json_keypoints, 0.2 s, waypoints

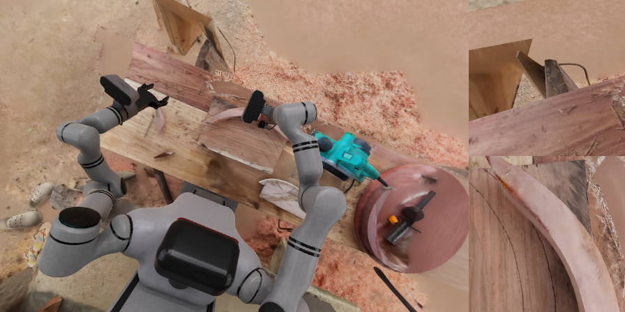R 417 -55 79, 0 17 -99, 100 0 0, 32. L 341 328 126, 57 -15 -81, -29 -96 -3, 64. Camera 313 14 908, -9 -4 -99, 39 -92 0
{"right": {"points": [416.8, -75.0, 197.6, 390.7, -54.8, 79.4, 442.4, -54.7, 79.3]}, "left": {"points": [272.7, 345.2, 223.0, 329.2, 287.4, 124.8, 353.4, 368.0, 127.4]}}

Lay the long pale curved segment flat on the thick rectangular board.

{"right": {"points": [415.7, -74.6, 190.9, 405.2, -54.5, 72.7, 425.2, -54.4, 72.6]}}
